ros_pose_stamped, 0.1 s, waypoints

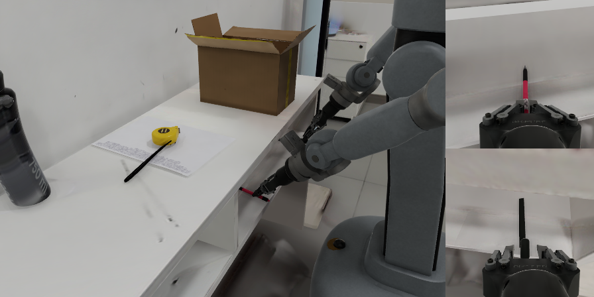R 327 -218 25, 56 10 -82, 17 -98 0, 42. L 349 177 9, 68 -13 -72, -19 -98 1, 8. Camera -9 1011 642, 43 -77 -47, -88 -48 -2
right_pose: {position: {x: 0.3274, y: -0.2183, z: 0.0254}, orientation: {x: -0.951, y: -0.084, z: -0.295, w: 0.027}}
right_gripper: {position: 0.0415}
left_pose: {position: {x: 0.3488, y: 0.1772, z: 0.0092}, orientation: {x: 0.924, y: -0.086, z: 0.371, w: 0.037}}
left_gripper: {position: 0.0082}

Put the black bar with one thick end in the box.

right_pose: {position: {x: 0.3349, y: -0.2166, z: 0.0120}, orientation: {x: -0.951, y: -0.086, z: -0.294, w: 0.025}}
right_gripper: {position: 0.0424}
left_pose: {position: {x: 0.3488, y: 0.1772, z: 0.0092}, orientation: {x: 0.924, y: -0.089, z: 0.371, w: 0.039}}
left_gripper: {position: 0.0000}
